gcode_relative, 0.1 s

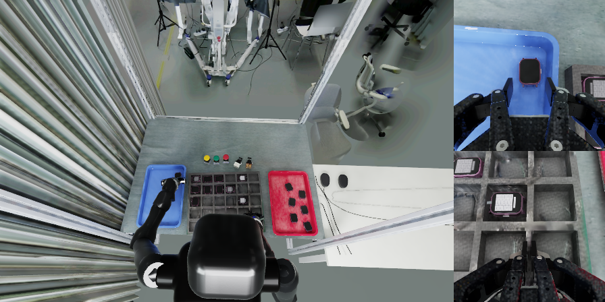R 294 -153 41, 57 4 -82, 6 -100 0, 7. L 474 290 64, 57 8 -82, 13 -99 0, 49. Camera 11 -18 1283, 48 1 -88, 4 -100 1

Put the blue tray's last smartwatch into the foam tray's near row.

T1 G91 G1 X0.0 Y0.0 Z0.0 A0.0 B0.0 C0.0 S0.0
T2 G91 G1 X8.7 Y1.5 Z-7.5
